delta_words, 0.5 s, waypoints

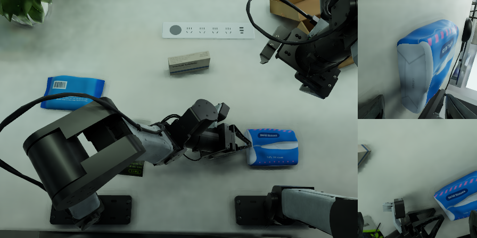R 214 492 270, -13 97 21, 82 22 -53, 98. L 148 682 156, 86 51 -4, 51 -86 3, 56. Camera 717, -1 95 32, 100 1 0

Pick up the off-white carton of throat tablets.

R right 0 open 1 L left 74 up 96 away 45 tipaway 25 cw 17 open 1
